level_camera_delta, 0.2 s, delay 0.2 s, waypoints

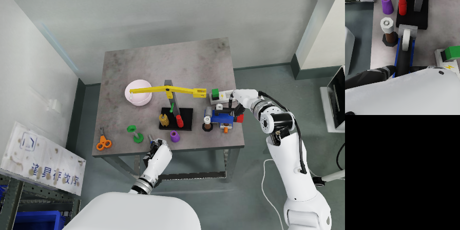R 84 792 415, -64 77 0, 1 1 100, 20, tips -39 128 188, -45 168 207, -50 121 152, -70 125 143, -91 130 136. L -205 901 327, -32 61 73, 91 -3 42, 16, tips 22 102 201, 22 154 212, 33 118 159, 55 122 155, 77 127 151. Camera 908, -13 88 46, 99 15 0

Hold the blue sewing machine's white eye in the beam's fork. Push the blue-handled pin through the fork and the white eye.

R500478500499500500480i500500500 L500476500500500500484
